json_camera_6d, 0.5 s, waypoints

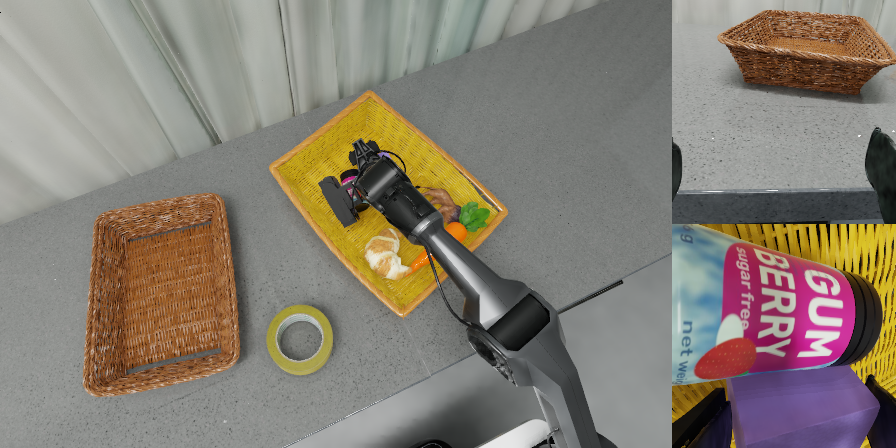R 76 -97 828, 5 -18 98, -51 -85 -13, 65. L -224 428 565, -35 -79 51, 93 -33 13, 98. Camera 760, 0 -41 -91
{"right": {"position": [0.076, -0.097, 0.828], "rotation": [-0.860, 0.492, 0.136, -0.508, -0.851, -0.134], "gripper": 0.065}, "left": {"position": [-0.224, 0.428, 0.565], "rotation": [-0.066, -0.518, -0.853, 0.933, -0.335, 0.132], "gripper": 0.098}}

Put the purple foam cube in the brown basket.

{"right": {"position": [0.074, -0.098, 0.828], "rotation": [-0.860, 0.492, 0.136, -0.508, -0.849, -0.143], "gripper": 0.050}, "left": {"position": [-0.224, 0.428, 0.565], "rotation": [-0.066, -0.517, -0.853, 0.933, -0.335, 0.131], "gripper": 0.098}}
